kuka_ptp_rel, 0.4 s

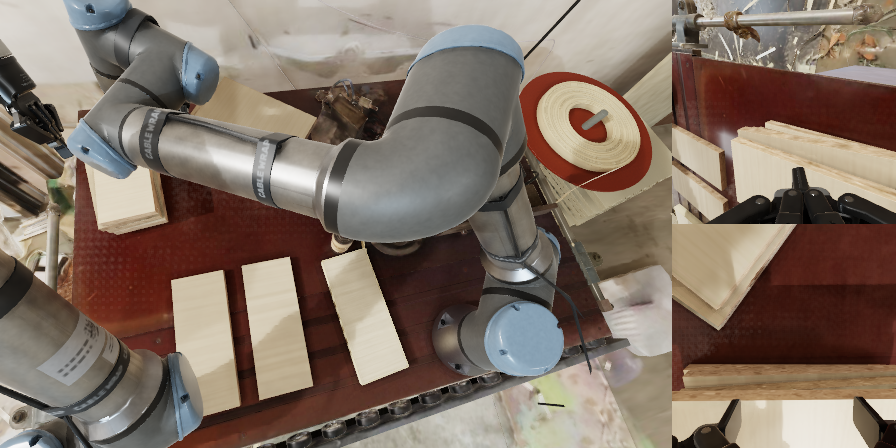R joints -35 -134 -64 -64 97 141, 549 232 120, -1 19 -98, -100 -7 0, 88. L joints -73 -123 -75 -109 88 -79, 543 384 137, -55 -21 -81, 82 5 -58, 0. Camera 88 0 747, 31 -18 -93, -23 -97 11

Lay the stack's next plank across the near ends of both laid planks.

R: PTP_REL {A1 0.02, A2 -1.02, A3 -0.76, A4 1.79, A5 -0.01, A6 0.03}
L: PTP_REL {A1 -0.17, A2 -0.81, A3 -1.28, A4 2.11, A5 -0.10, A6 -0.13}
